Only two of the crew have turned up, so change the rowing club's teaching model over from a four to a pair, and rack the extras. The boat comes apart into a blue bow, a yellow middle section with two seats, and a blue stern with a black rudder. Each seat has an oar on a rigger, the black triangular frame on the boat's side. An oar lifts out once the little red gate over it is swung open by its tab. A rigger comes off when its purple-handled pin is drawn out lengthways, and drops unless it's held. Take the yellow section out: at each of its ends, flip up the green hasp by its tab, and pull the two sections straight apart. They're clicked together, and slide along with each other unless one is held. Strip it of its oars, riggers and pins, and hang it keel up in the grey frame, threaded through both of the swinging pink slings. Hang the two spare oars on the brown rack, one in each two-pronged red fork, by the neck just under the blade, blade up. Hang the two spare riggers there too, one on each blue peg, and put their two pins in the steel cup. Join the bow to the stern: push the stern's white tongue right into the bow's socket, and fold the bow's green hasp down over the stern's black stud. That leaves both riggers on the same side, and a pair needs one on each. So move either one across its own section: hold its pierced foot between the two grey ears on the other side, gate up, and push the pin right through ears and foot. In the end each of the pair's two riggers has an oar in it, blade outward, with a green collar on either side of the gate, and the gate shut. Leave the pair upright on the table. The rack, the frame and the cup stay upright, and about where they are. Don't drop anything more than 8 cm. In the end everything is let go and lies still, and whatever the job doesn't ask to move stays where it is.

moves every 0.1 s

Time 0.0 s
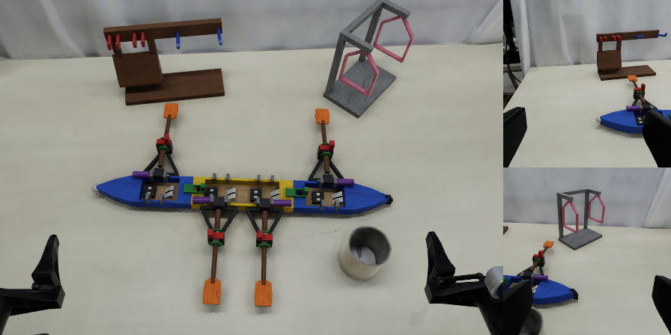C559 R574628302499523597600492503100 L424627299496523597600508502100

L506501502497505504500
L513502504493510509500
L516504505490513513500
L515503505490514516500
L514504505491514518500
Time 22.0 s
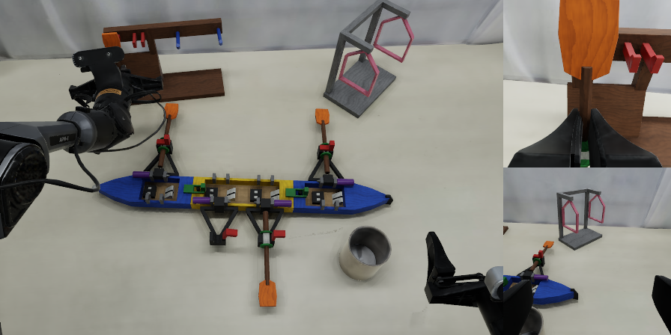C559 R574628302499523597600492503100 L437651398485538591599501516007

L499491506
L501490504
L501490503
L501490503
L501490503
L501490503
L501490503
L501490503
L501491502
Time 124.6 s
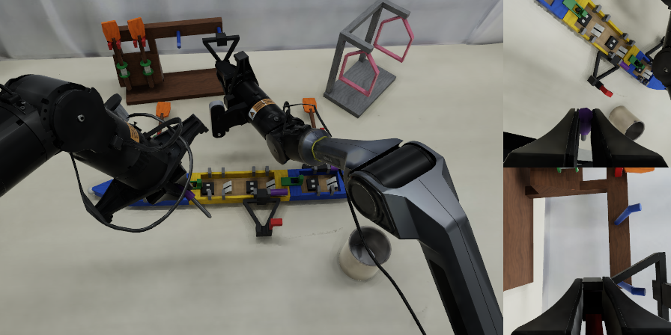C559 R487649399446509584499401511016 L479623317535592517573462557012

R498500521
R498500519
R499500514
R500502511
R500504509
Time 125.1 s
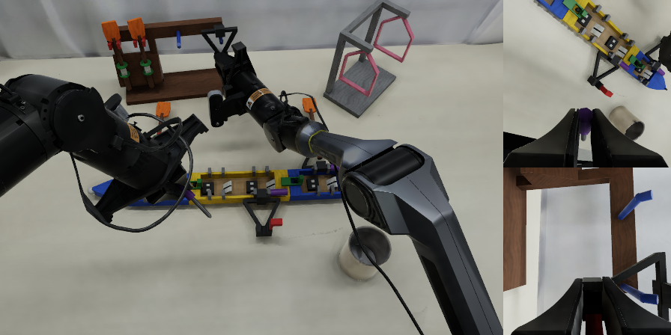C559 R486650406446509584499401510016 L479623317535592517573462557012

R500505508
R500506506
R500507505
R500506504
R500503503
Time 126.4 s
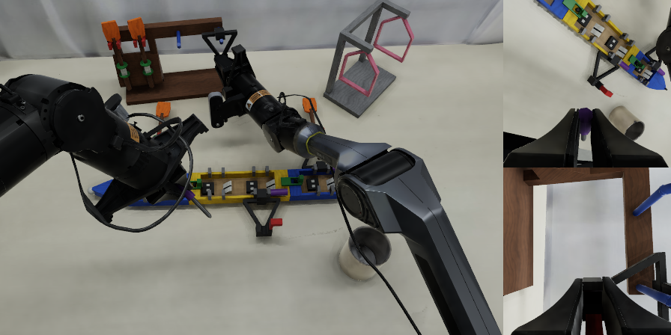C559 R485654408446509584499401511016 L479623317535592517573462557012

hold
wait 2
R500499500500500500514
R500499500500500500510
R505499491500501500506
R511498483
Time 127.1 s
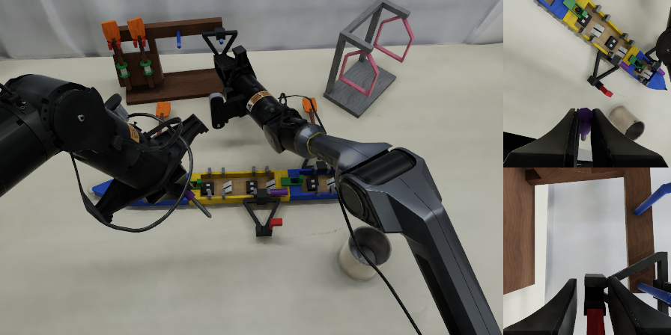C559 R486654407446510584499401511026 L479623317535592517573462557012

R516496475499501500500
R518494471498501501500
R521493467492502501500
R524491465486503502500
R519490475488503502500
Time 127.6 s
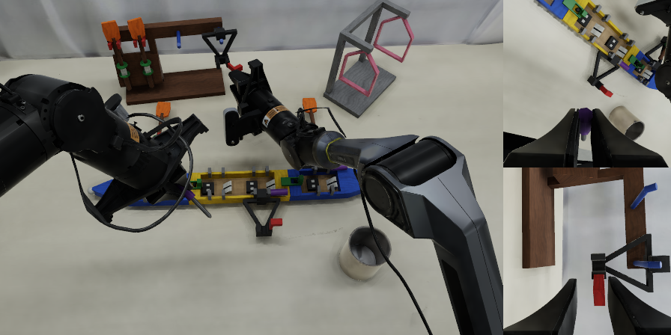C559 R494652394448518583499402521026 L479623317535592517573462557012

R521490476486505503500
R525492472484506503500
R524495474484506503500
R525494473484507504500
R527492471484508504500
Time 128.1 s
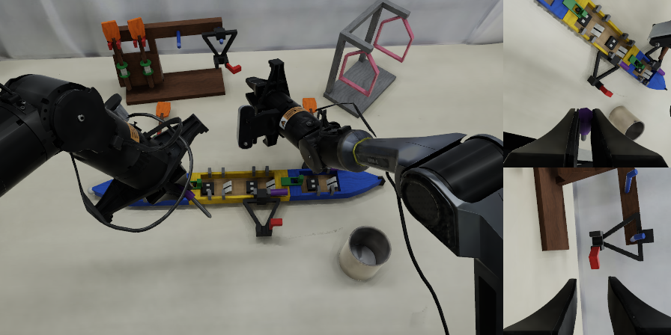C559 R501648385452530582504407537026 L479623317535592517573462557012

R527493471485507504500
R528492471485508505500
R530491470485509506500
R529492470485509506500
R530491470486510506500
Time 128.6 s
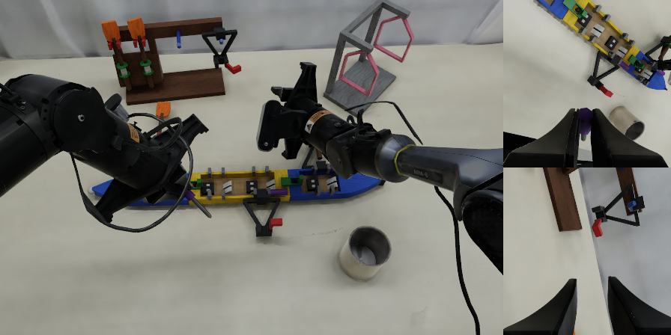C559 R513642373459544580516417554026 L479623317535592517573462557012

R531490469486510507500
R531491469487510507500
R531491469487510508500
R532490469488511508500
R530491470488511508500
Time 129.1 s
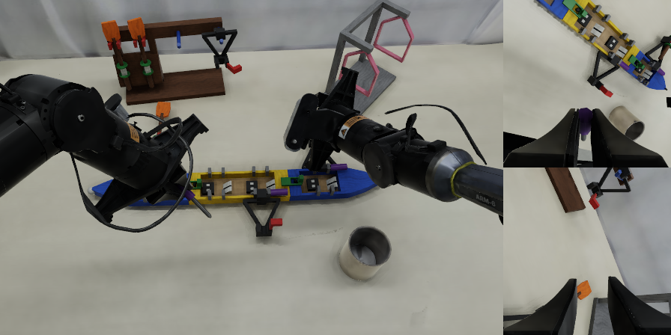C559 R526635362465552578533429562026 L479623317535592517573462557012

R531491469489511508500 L508502500501504502490
R532491469489512509500 L517503500503509504490
R530493470490511508500 L520504499504511505490
R530493470491512509500 L525505498505513506490
R531493469491513510500 L528505498506515506490
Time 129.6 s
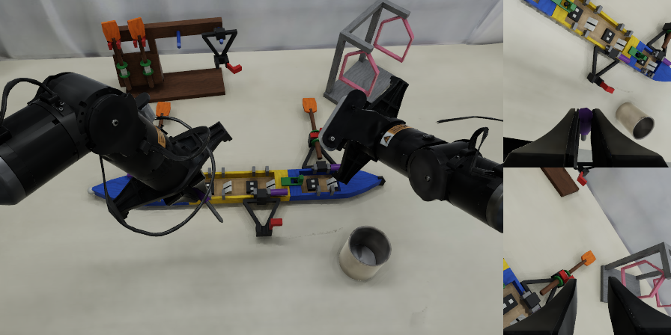C559 R537629352470556577549439563026 L484625316532594516580465548012

R528494472491512509500 L526505499506514506490
R528494472492513509500 L528505499507515506490
R530494471492514509500 L531505500508515506490
R527496474493512508500 L529504500507514505490
R528496474494513508500 L531504500508515504490
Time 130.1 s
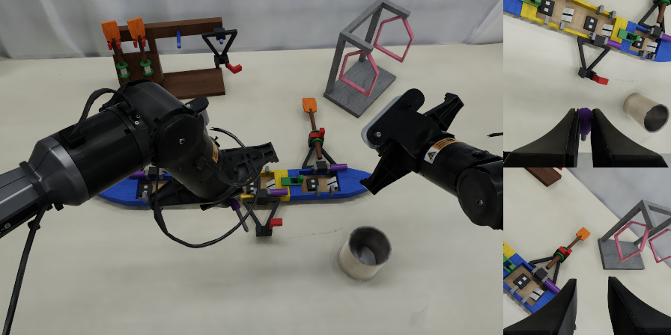C559 R550623342478559578570454555025 L496628315525595517592471526012

R530496472494514509500 L534504500509516505490
R525498476495512508500 L530503500508513504490
R527499476495513508500 L533504499510514504490
R529499474495515510500 L538505499511516505490
R522501478495512508500 L531504499509513503490
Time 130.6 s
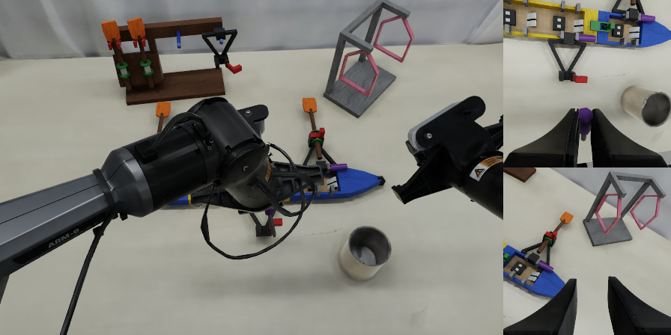C559 R562619334487560579584465541025 L509631315522595523597477504012

R522502479495512509500 L533504499510514503490
R525503478495514509500 L537504499511515504490
R520504481496512508500 L533503500510513503490
R520507482495513508500 L536504498510513503490
R522508482494514508500 L539504498512514503490
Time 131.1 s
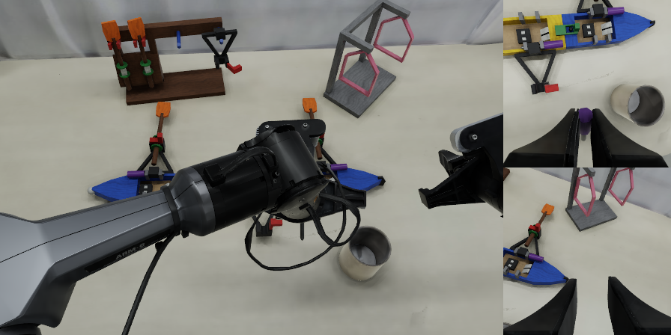C559 R572618327496561579594475524026 L522634314520593530597484485012

R519509484494512507500 L535503499511512502490
R518513486493512508500 L537503498511513502490
R518516487491512509500 L540504498512513502490
R515516488491511508500 L537503498512512501490
R510519491490509508500 L536503497512512501490
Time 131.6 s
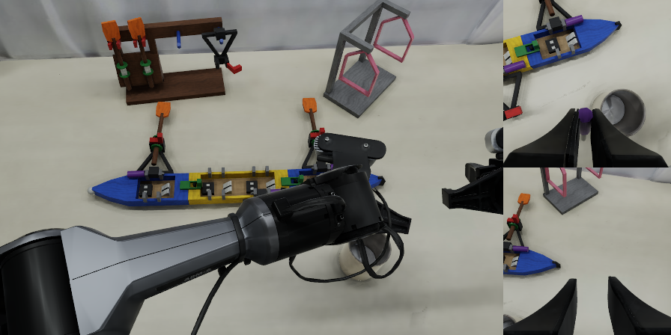C559 R580620323503567574599486508026 L536638314522589540594492467012

R507519495490507507500 L534501498511511500490
R506518497490506506500 L531500499510510500490
R504516499491505506500 L527499498508508500490
R502512499493504505500 L521499498506507499490
R501512499493503505500 L517498498505505499490
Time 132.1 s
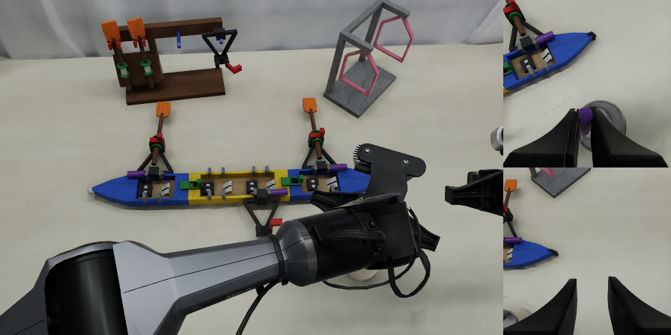C559 R583626322505575566600493501026 L546640314525585547590497457012

R500511500493502504500 L515498498505505499490
R500512500493501504500 L514497498505504499490
R499512500493501504500 L514498497505504499490
R499512500493501504500 L513498497504504499490
R499511500494502504500 L513497497504504499490
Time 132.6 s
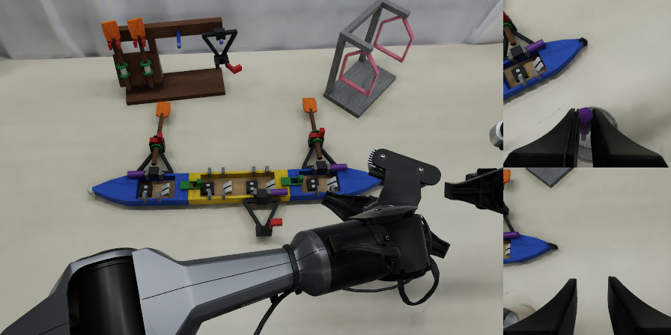C559 R584629323503580560600497498025 L550641313526583550589501453012

R498510500494501504500 L512497498503504498490
R498507499496501503500 L509496498502503498490
R498505499497500502500 L506496498502503499490
R498504498 L505496498502502499490
R498504498 L505496498
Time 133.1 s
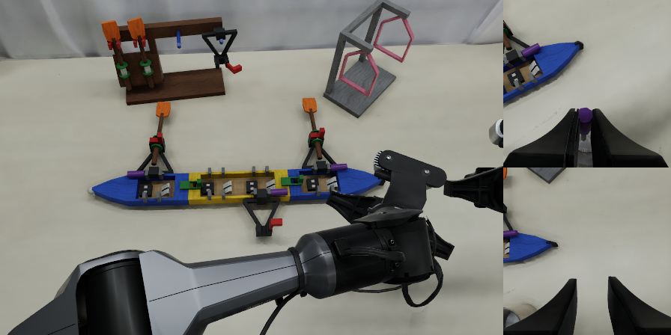C559 R584630323503581558600499496025 L552641314527582551588501452012

R497504498 L504496497
R497504498 L504496497
R497504498 L504496497
R497504498 L503496498
R497504498 L503496498
R497504498 L503497497
R498504499 L503497498
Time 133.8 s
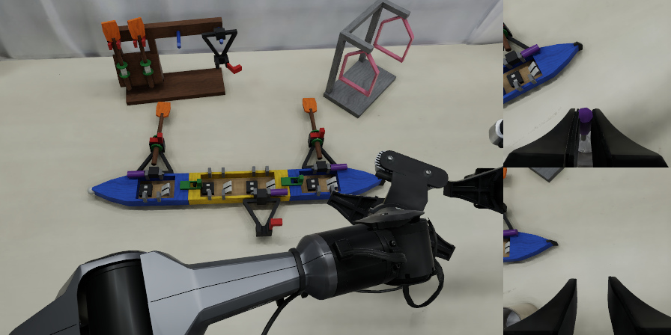C559 R584630323503582558600500496025 L552641313527582551588501452012

R498503499 L503497498
R498502500 L503497498
R499501499 L503497498
L503497498
L503497497
L502497498
L501498499
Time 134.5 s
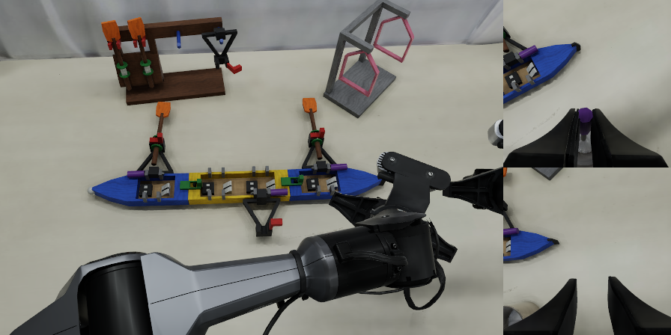C559 R584631323502582557600500496025 L552640313527581551587501451012

L501498499
L501498500
L500498500
L500498499
hold
L500498500
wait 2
L500498500
hold
L500506500
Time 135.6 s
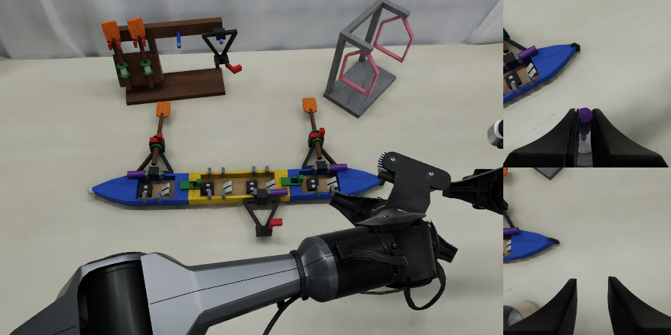C559 R584631323502582557600500497025 L553641313528581551587501451012

L500515500
L500521500
L500523500
L501525500
L500527499
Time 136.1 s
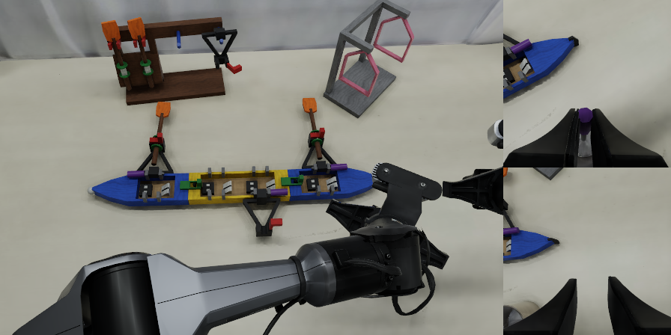C559 R584631323502582557600500497025 L553648313529581552587501450012

L500520499
L500519499
L500517499
L500517499
L499515499
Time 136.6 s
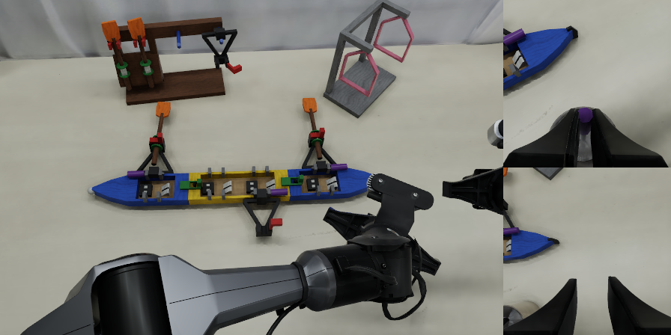C559 R584631323502582557600500497025 L553654313529581552587501450012

L499513499
L499512499
L499513499
L499514499
L499514499
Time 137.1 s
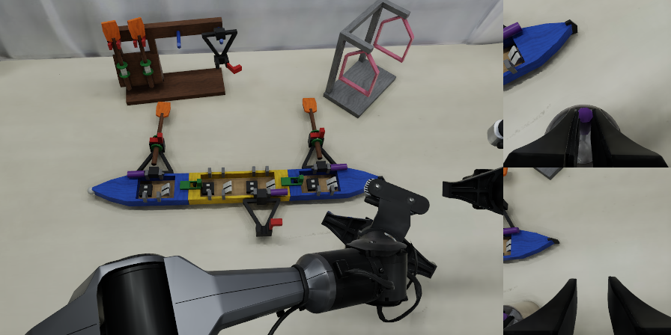C559 R584631323502582557600500497025 L553656313529581552587501450012

L499511499
L499507499
L499505499
L499505499
L499505499
L499505499
L499504499
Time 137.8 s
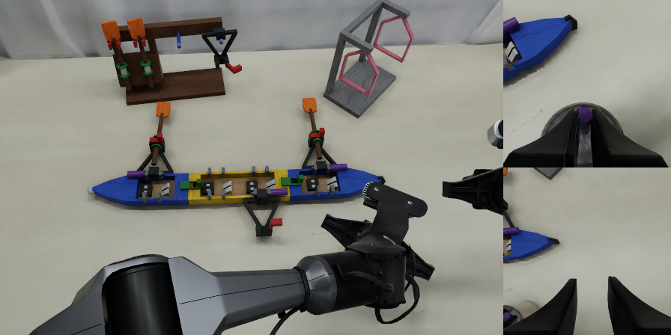C559 R584631323502582557600500497025 L553659313529581551587501451012

L499502500
hold
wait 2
L499501500499500500514
L499501500499500500508
R512498507500504500500 L499488500
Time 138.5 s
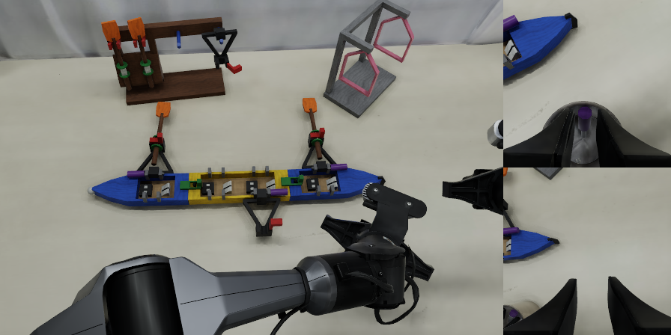C559 R584631323502582557600500497025 L553659313528581551587501451021

R523496514499507500500 L499475501500501500500
R530493525500508500500 L495473499502504503500
R531490532501507500500 L492473499504507506500
R531489535501507500500 L490479497505509508500
R515490538501502501500 L488487495505510509500
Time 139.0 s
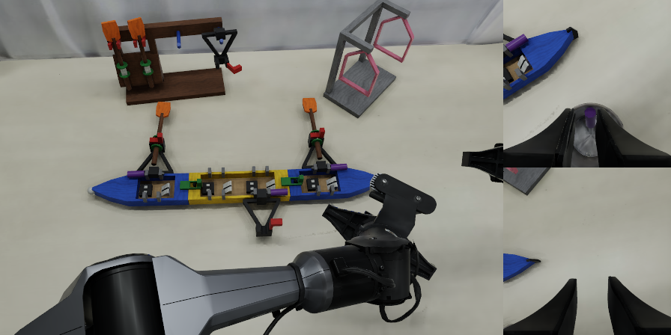C559 R594630333506584555599501487025 L551652312528581552582508444020

R498492541501498502500 L487491495505510510500
R487494541501495503500 L487494496506511510500
R474498534500497507494 L486494497506511511500
R466501527499499510494 L486494497506511511500
R463502521499501512500 L487493497506511510500
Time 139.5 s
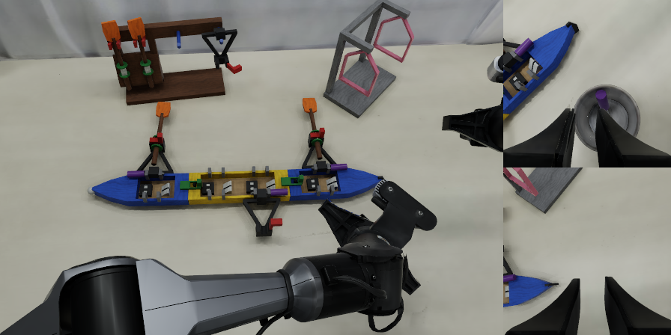C559 R588629346499584554599507491020 L547651310525581553572521434020

R461504517497504515500 L484494497507513512500
R460505515496508518500 L482494497508515514500
R461506512494511520500 L481495497509516515500
R463507509493513521500 L481495497509517516500
R464507507492514520500 L481496497508516516520
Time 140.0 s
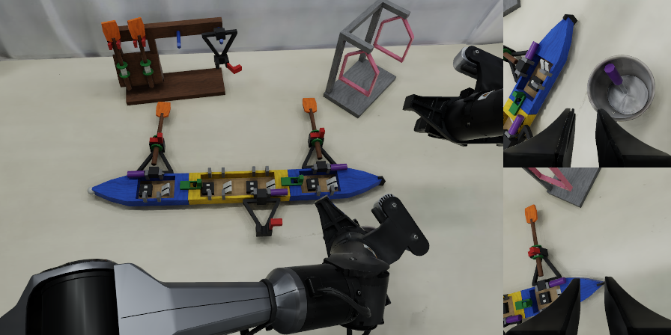C559 R570633350483586548592531478020 L539650308522580556548541422024

R465508506492514519500 L481497497508516516520
R465508504490514518500 L481497497508516516510
R466509503490513518500 L480498498508516517500
R466510502488513518500 L480499499508516517500
R466510501488514517500 L480499499508516517500
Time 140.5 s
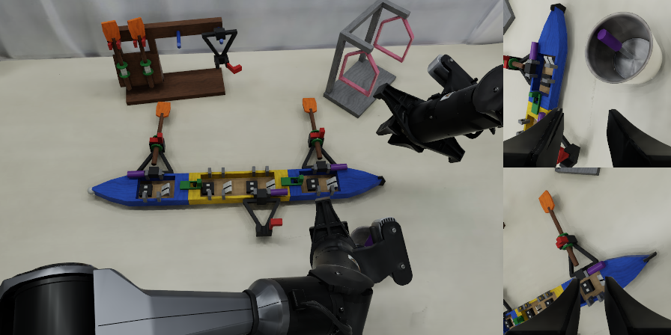C559 R556638351470587539576547455020 L532651307518579559517556419039

R467511500487514516500 L481499499507516517500
R468511499486514515500 L481500499507516517500
R469512498485514515500 L481500500507516518500
R469512498485514514500 L480501500507515518500
R469513497484514513500 L480501501507515518500
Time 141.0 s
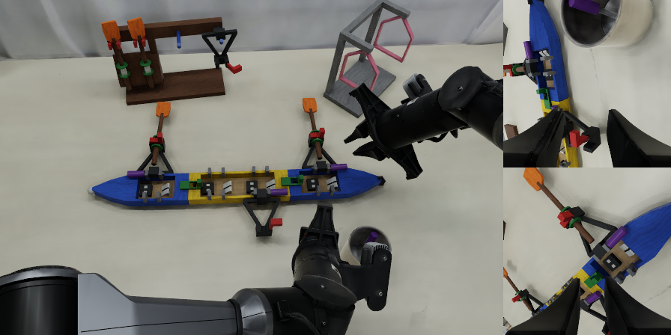C559 R544644349459587528555548432020 L525653306514577562484563424039

R470513496484514512500 L480501501507515518500
R471514494483514512500 L481502501506515518500
R472514494482514511500 L481502501506515518500
R473515493482514510500 L481502502506515518500
R474516492481514510500 L481503502506515519500
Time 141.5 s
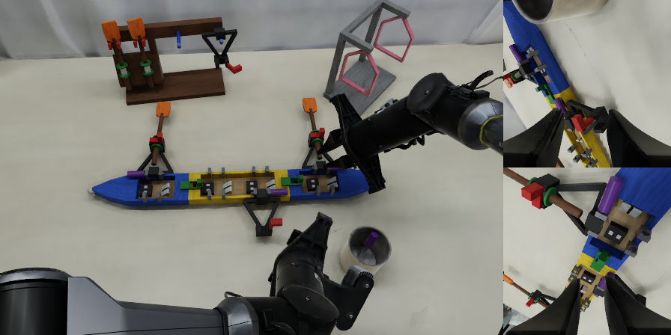C559 R533652346451586516533535412020 L518655306510576564453561436039

R475516491481514509500 L481503503506515519500
R475516491481514508500 L482504503506515519500
R476516491481514507500 L482504503505515519500
R477516490480514507500 L482504504505514519500
R479515490481513506500 L482505504505514520500
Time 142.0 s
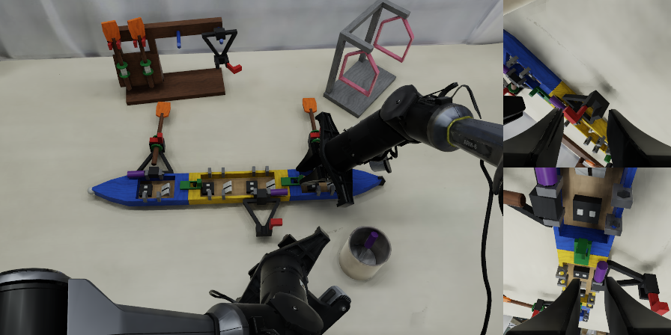C559 R524660342445584503513512402020 L512658307506574567426548453039

R480515490481513505500 L482506505505514520500
R486509494487509503500 L482507506505514520500
R492503497493505502500 L482508507504514521500
R496499500 L483510509504513521500
R497498501 L484512511504513522500
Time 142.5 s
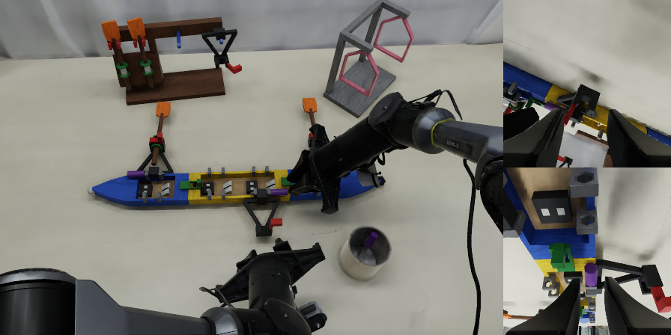C559 R520663339443582498503499400020 L508661308502572569408529473039

R497498501 L488511514504512521500
R498498501 L491509515504510519500
R498498501 L494507514504508515500
R498498500 L498503513504507512500
R498498500 L501500512504506510500
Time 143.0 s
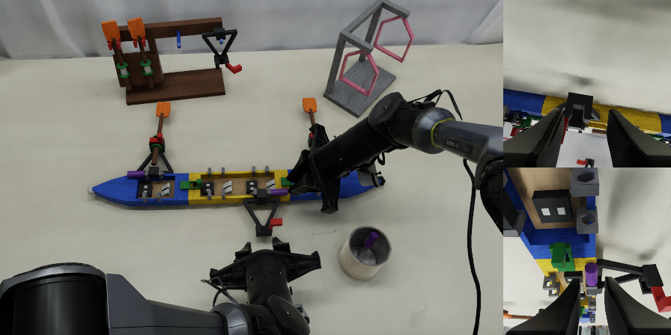C559 R520663339443582498503499400020 L506665312499570571401510488039

R498498500 L503499512503506509500
R498498500 L503498511503506509500
R498498500 L501498510503505507500
R498498501 L499498508503502505500
R498499501 L498498507502500503500
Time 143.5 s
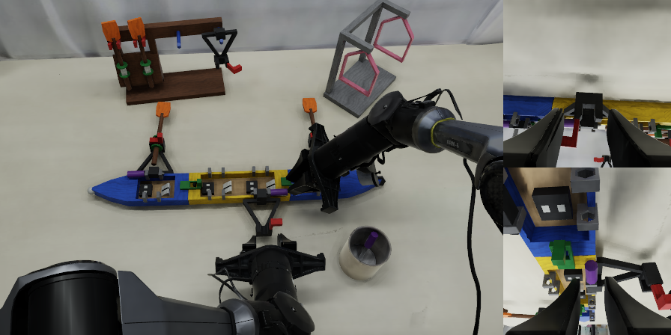C559 R520663339443582498503499400020 L508666314499568573400502497039

L497498505502499502500
L497498505
L496498505
L496498504
L496498504
L496498504
L496498504
L496498504
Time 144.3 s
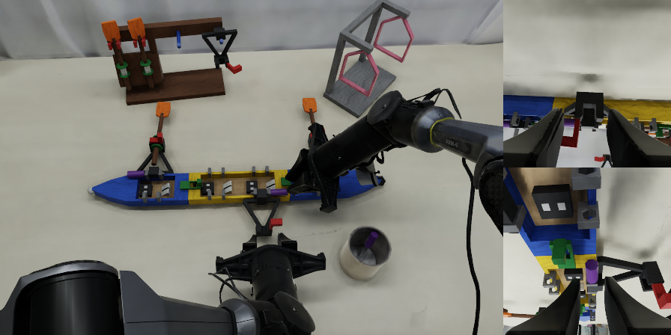C559 R520663340442582497503499400020 L508666315499568573400502497039

L497498504
L498498503
L499499502
hold
hold
R496506500 L500504506
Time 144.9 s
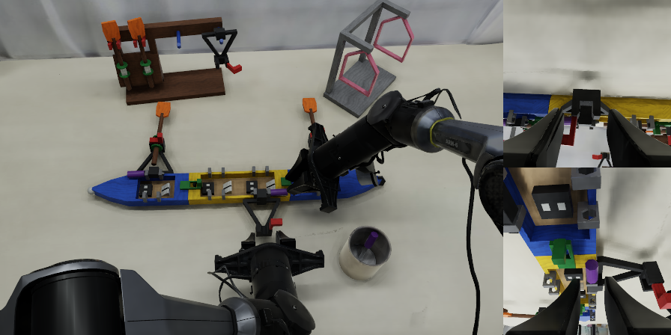C559 R520663339442582497503498400020 L507665316498567574400501496039

R492512499 L500507510
R492511500 L500507509
R493512502 L501508508
R495511502 L503508507
R495511503 L503508507
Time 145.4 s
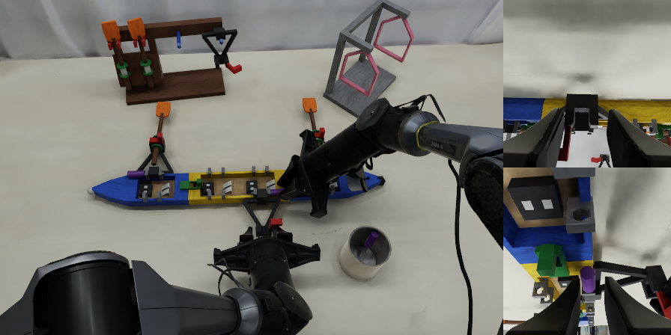C559 R516667339442581496503497400020 L506668320496566575400499496039

R497509502 L503506506
R499507502 L503506505
R501504502 L503506505
R502503502 L503507506
R502503502 L503506506
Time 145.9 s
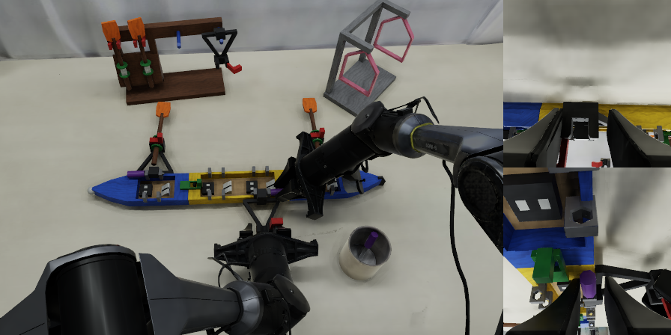C559 R515668339442581496503497400020 L506670322496567575400499496039

R502503502 L503504503
R502502502 L503502501
R502502502 L503502499
R502502502 L503501499
R502502502 L503501499
R502502502 L502501499
R502502502 L503501499
